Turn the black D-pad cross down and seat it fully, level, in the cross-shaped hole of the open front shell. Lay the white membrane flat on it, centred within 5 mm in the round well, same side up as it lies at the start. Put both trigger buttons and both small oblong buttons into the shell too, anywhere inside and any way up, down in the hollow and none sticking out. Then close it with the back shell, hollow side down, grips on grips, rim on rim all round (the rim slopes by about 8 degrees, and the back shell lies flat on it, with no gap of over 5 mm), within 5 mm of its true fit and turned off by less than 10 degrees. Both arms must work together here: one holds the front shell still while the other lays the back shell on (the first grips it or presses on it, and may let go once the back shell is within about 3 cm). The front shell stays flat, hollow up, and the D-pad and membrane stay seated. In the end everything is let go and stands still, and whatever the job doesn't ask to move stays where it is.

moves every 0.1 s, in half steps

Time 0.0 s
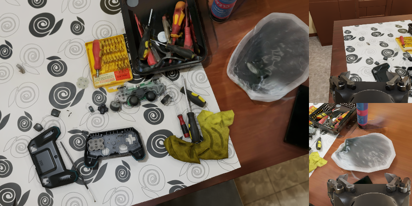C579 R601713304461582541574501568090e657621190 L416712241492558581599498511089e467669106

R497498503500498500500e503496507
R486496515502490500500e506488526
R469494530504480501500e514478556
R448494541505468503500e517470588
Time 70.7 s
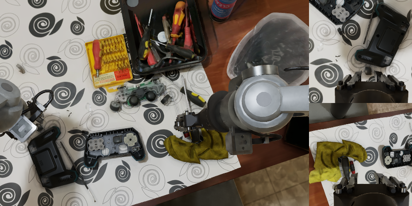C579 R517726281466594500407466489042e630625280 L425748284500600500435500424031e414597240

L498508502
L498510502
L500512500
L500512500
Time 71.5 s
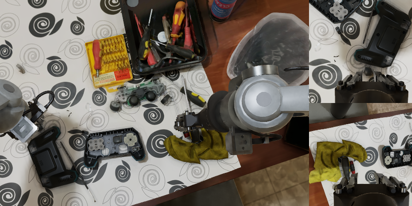C579 R517726281466594500407466489042e630625280 L425751284500600500434500424026e415599241

L502502500500500500488
L503502497500500500488
L500500500500500500490
L500500500500500500491
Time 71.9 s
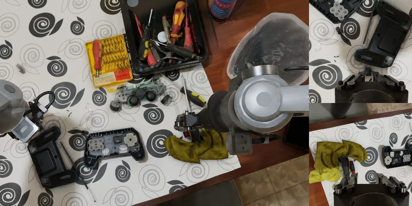C579 R517726281466594500407466489042e630625280 L425751284500600500434500425017e415599241

L500500500500500500494
L500500500500500500494
L500500500500500500504
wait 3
L500484500
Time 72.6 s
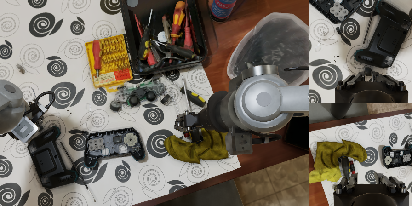C579 R517726281466594500407466489042e630625280 L425751284500600500434500425017e415598241

L500466500
L513442499500492500500
L524430493500486500500
L551452493502476500500
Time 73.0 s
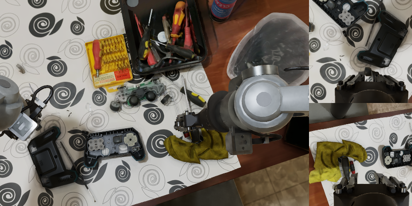C579 R517726281466594500407466489042e630625280 L428740283499600500441500419017e415591238

L570482489500466500500e494500492
L555498486498480498500e492512498
L556500488501480496500
L562498487500468500500
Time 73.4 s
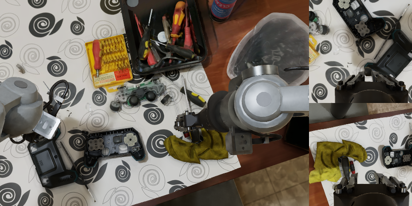C579 R517726281466594500407466489042e630625280 L439739281499600500459500409018e414591237

L554498490498480500500
L554498490498480498500e497516505
L562500487500468500500e493524505
L556500488500478498500
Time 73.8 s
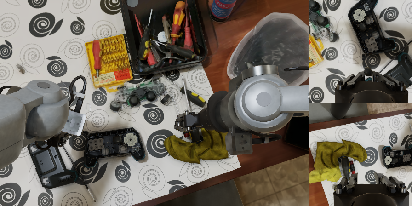C579 R517726281466594500407466489042e630625280 L449739279499600500477500403018e415594239

L556498490500480498500
L564498490500468498500
L554498490498480498500
L554498490498480498500
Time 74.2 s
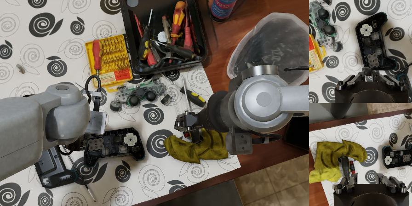C579 R517726281466594500407466489042e630625280 L459739277499600500495500400018e415598241

L559498491500470500500e524506522
L556498490500480498500e531494526
L537510492500488500500
L526520496500486500500
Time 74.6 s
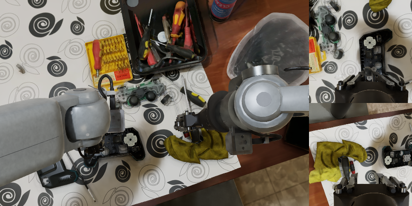C579 R517726281466594500407466489042e630625280 L468740275500600500510500401018e420599245

L528522494500488500500e526510522
L514520501e535492524
L502520502
L495518503
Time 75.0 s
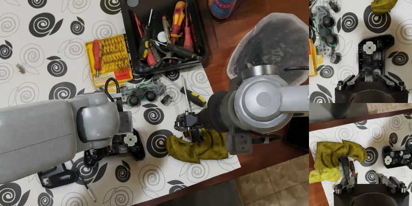C579 R517726281466594500407466489042e630625280 L471745275499600500514500401018e424600249

L500516500e524492514
L500512500e529486515
L495508503
L497508503
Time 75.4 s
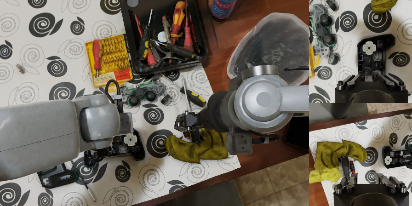C579 R517726281466594500407466489042e630625280 L471747275499600500514500401018e428600251

L502510502
L502508500e515496507
L500504502500500498514e517490508
L497502503500500500508
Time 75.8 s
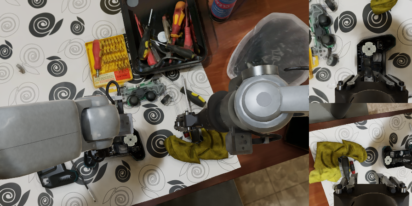C579 R517726281466594500407466489042e630625280 L471749275500600500514500401023e430600252

L497500503500500500505
hold
hold
hold
L500490502
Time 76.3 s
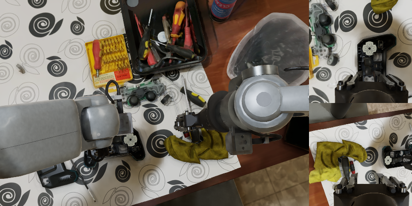C579 R517726281466594500407466489042e630625280 L471749275500600500514500401026e430599252

L500482502
L493458503500504500500
L489438504500508500500
L472456514502520500500
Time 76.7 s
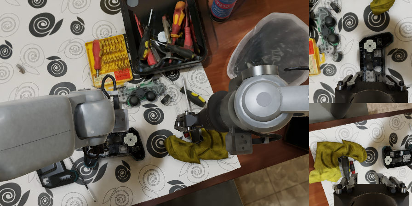C579 R517726281466594500407466489042e630625280 L469740276500600500509500400026e430592250

L458486515500528500500
L452502512500528502500
L459502517502522502500e478504489
L468502513500518500500e468512487
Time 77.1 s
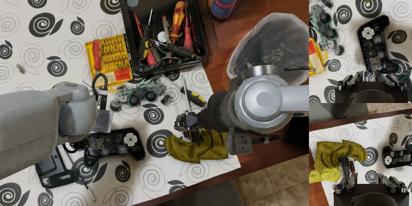C579 R517726281466594500407466489042e630625280 L460740279499600500490500401026e428590248

L484502509498510498500
L490506506500506500500
L489512504500506500500
L491512502500506500500e477522495
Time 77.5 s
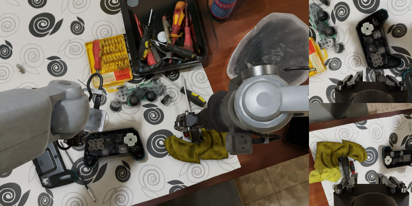C579 R517726281466594500407466489042e630625280 L457741280500600500484500401026e426591247

L491510502500506500500e473524492
L497508503
L497508505500504498500
L495508505500504500500
